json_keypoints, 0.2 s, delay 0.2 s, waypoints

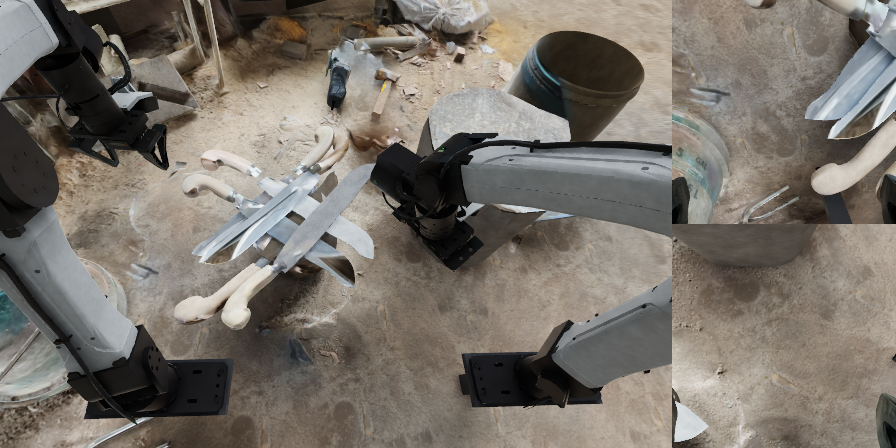R 236 -165 305, 17 -32 -93, -80 -59 5, 97. L 371 386 361, -6 -6 -100, -14 -99 7, 97. Camera -23 45 820, 49 -4 -87, -3 -100 3
{"right": {"points": [215.3, -127.3, 416.9, 283.3, -130.6, 302.1, 189.3, -200.2, 308.1]}, "left": {"points": [378.2, 393.5, 480.3, 362.4, 328.5, 364.7, 378.9, 444.0, 356.7]}}

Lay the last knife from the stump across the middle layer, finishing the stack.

{"right": {"points": [213.5, -131.2, 417.8, 280.6, -131.2, 302.1, 185.4, -200.5, 307.0]}, "left": {"points": [377.8, 392.4, 479.7, 361.6, 327.3, 364.0, 379.2, 443.9, 356.3]}}
